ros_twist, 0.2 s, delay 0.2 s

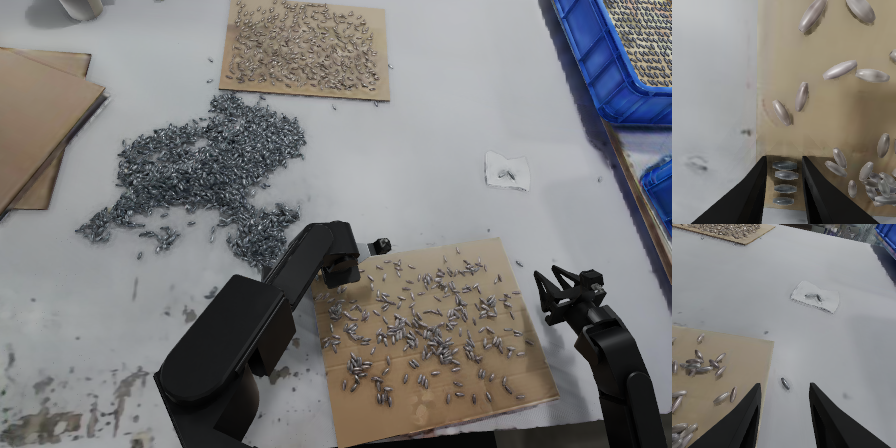R 446 -233 92, 90 13 -41, 20 -97 13, 37. L 495 187 19, 2 -7 -100, -98 -20 0, 27. Camera 259 284 820, 39 -12 -91, -8 -99 10

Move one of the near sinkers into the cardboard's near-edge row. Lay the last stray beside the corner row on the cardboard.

right_twist: {linear: {x: 0.025, y: -0.004, z: -0.007}, angular: {x: -0.37, y: 0.18, z: 0.57}}
right_gripper: {position: 0.032}
left_twist: {linear: {x: 0.015, y: 0.000, z: 0.030}, angular: {x: -0.01, y: 0.01, z: -0.01}}
left_gripper: {position: 0.030}
